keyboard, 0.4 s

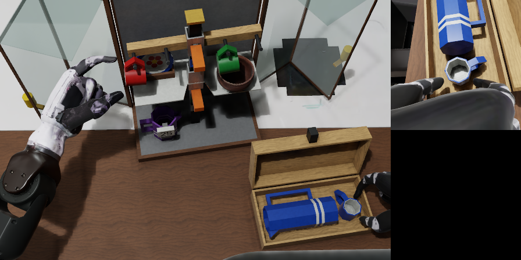R 296 825 274, -62 78 -11, -4 11 99, 39, tips -26 87 164, -28 148 171, -36 102 114, -47 103 106, -63 105 95. L -128 630 420, 92 -36 16, -21 -11 97, 54, tips 15 98 155, 12 171 153, 27 113 100, 43 111 100, 65 111 101. Camera 858, 0 89 46, 100 0 0

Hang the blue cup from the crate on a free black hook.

R> a4 f3 s1 x23 thumb 0 1 0 index 0 -4 0 L> z4
